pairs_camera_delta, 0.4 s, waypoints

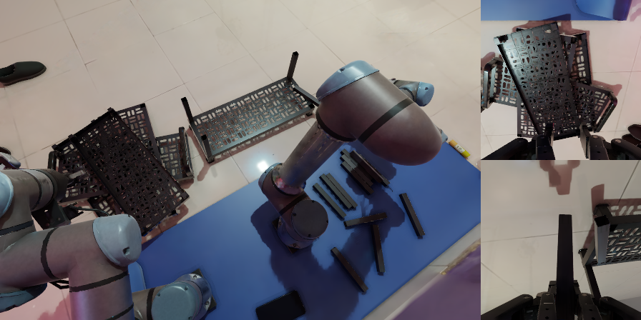R 447 -325 1041, -50 -37 78, -85 39 -35, 22. L -423 55 609, -25 0 97, -86 45 -22, 36. Camera 1003, 0 -40 -92

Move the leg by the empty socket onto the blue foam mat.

R: position x=+31 y=+45 z=+36 rotation rx=-27.8 ry=-5.0 rz=+17.3 grip=-22 | L: grip=+1
